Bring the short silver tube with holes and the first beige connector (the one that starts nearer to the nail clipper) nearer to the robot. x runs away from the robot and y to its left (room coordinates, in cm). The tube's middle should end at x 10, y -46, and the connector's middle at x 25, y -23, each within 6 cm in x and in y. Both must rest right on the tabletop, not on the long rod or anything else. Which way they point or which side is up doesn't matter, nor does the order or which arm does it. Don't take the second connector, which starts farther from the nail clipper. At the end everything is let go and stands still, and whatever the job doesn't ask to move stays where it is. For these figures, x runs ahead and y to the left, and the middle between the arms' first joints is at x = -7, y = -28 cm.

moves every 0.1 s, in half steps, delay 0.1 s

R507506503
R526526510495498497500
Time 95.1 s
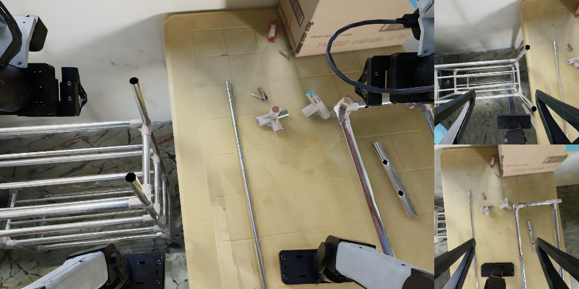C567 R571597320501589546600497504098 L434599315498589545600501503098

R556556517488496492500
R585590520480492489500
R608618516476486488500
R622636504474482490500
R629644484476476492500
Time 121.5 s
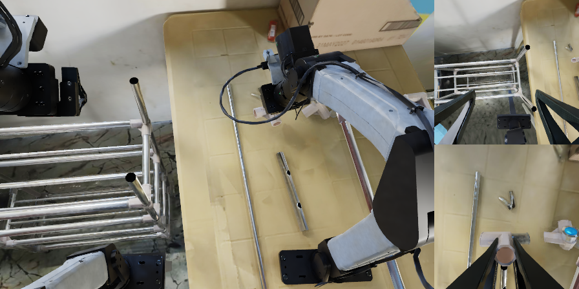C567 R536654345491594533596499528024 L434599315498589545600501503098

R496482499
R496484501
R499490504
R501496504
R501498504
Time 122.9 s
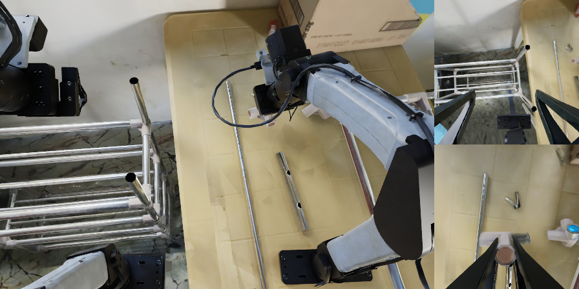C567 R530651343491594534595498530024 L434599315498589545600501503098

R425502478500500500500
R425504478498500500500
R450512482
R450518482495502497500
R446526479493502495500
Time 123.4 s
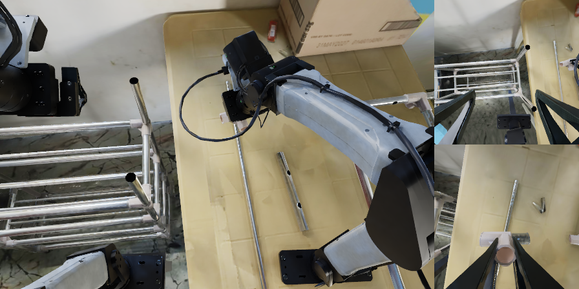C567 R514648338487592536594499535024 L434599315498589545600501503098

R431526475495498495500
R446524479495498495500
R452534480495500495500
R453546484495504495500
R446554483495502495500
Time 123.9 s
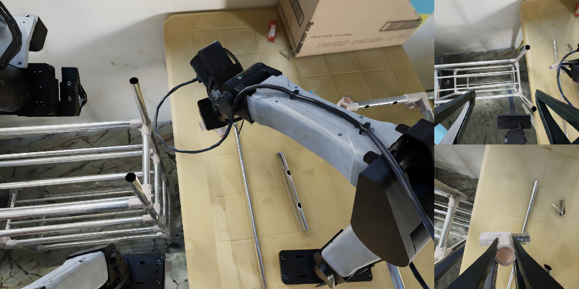C567 R501650334486592535593499538024 L434599315498589545600501503098

R451548486495502495500
R466546493
R482546503
R488550504
R492554501
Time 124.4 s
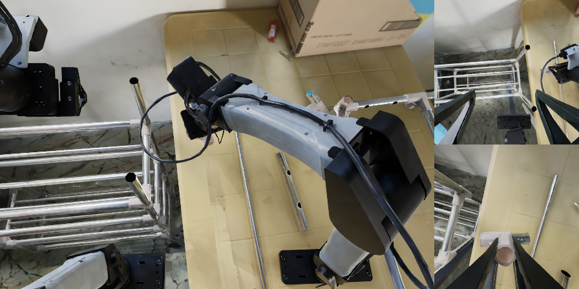C567 R492655331487593534592499538024 L434599315498589545600501503098

R495556497
R501554494
R503554493497502494500
R503554493497502494500
R505550493497500494500
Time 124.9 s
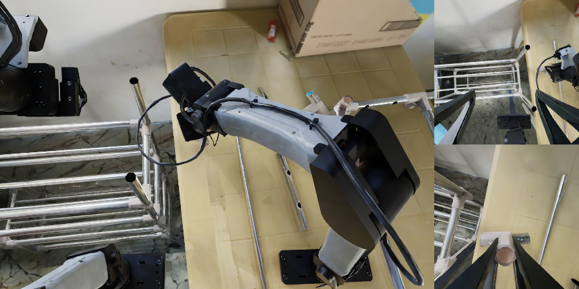C567 R490658332486593535593500537024 L434599315498589545600501503098

R507548493497500492500
R509546492495500493500
R511544492495500493537
R511542492495502493537
R513540492495502493522
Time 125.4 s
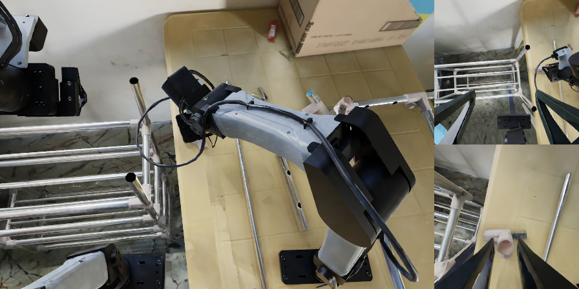C567 R489661332486592536593500538049 L434599315498589545600501503098

R512540490495500493500
R514540489494500491500
R514540489494500491500
R513534492495500493500
R507522495
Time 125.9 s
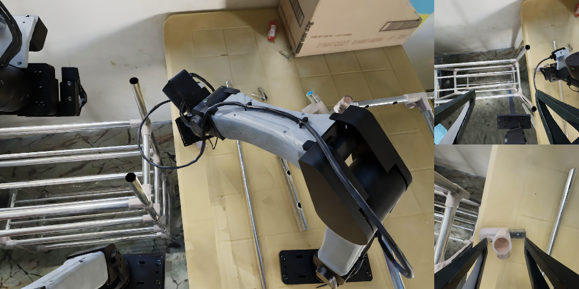C567 R490664331488593535593499537060 L434599315498589545600501503098

R502508498
hold
hold
hold
R503472495
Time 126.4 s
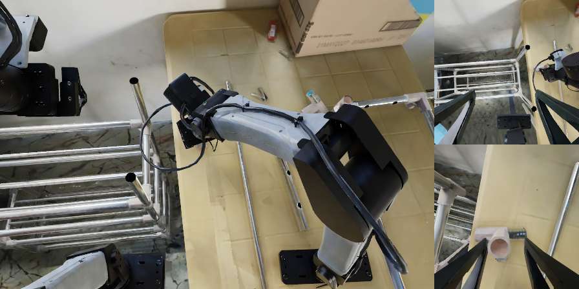C567 R490666331488593534593498537060 L434599315498589545600501503098

R507444491
R510410486500500500507
R508374487502500502507
R504362489505500505517
R508372487505500503514
R513418484500502500508
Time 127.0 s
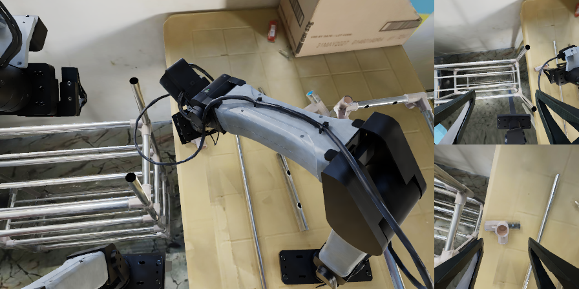C567 R491652329488593534593498538076 L434599315498589545600501503098

R515454483
R512472488
R507474493
R504470497
R500470500
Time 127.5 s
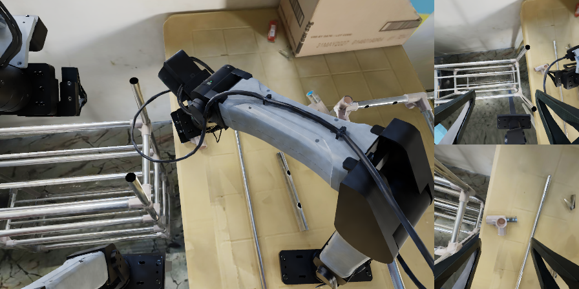C567 R492647327491594532593496538080 L434599315498589545600501503098

R498470500
R498474502503500506500
R498484502
hold
hold
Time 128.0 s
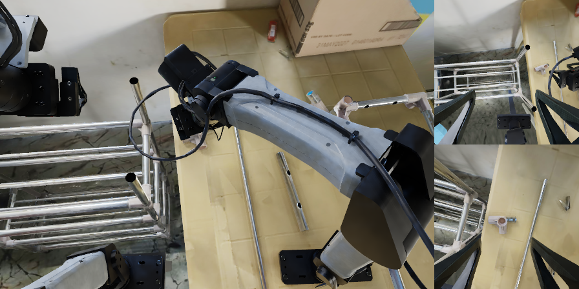C567 R492643327489593534593498537080 L434599315498589545600501503098

R500506500
R500504500
R500504500
R500504500
R498504500
R498504498
R498504498
R500504500
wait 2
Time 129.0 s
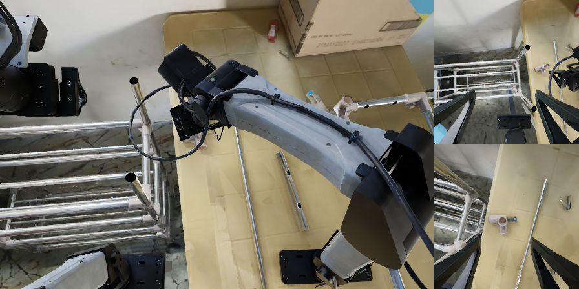C567 R492643327488593534593498537080 L434599315498589545600501503098

hold
hold
hold
hold
hold
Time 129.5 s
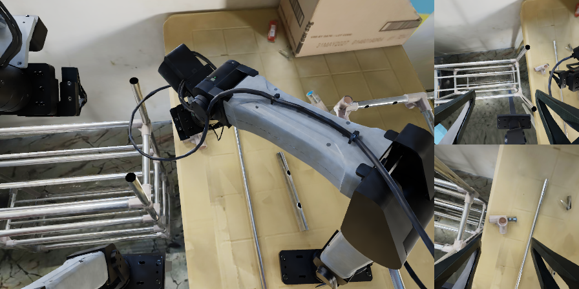C567 R492643327488593534593498537080 L434599315498589545600501503098

hold
hold
hold
hold
hold
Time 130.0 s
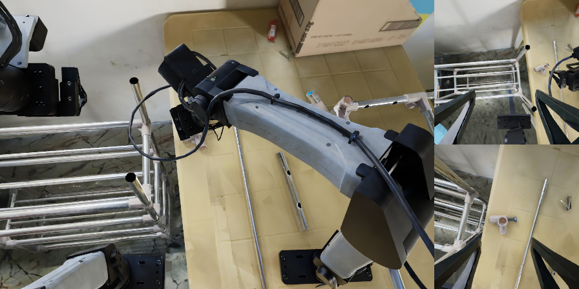C567 R492643327488593534593498537080 L434599315498589545600501503098

done
